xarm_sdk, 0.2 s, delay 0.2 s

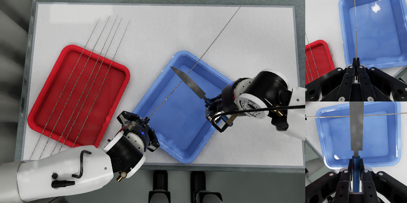R 379 -36 207, 3 23 -97, 74 -66 -13, 15. L 336 140 155, 41 -19 -90, -67 -72 -16, 4. Camera 290 113 837, 15 1 -99, 2 -100 -1
right.set_servo_cartesian([379.0, -35.9, 206.7, -172.3, -11.0, 46.8])
right.set_gripper_position(149)
left.set_servo_cartesian([336.3, 139.9, 155.5, -170.1, -24.7, -47.2])
left.set_gripper_position(38)

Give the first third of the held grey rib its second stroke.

right.set_servo_cartesian([353.7, -20.1, 221.3, -177.5, -8.6, 46.9])
right.set_gripper_position(0)
left.set_servo_cartesian([294.9, 171.3, 129.8, -174.4, -29.2, -44.4])
left.set_gripper_position(16)
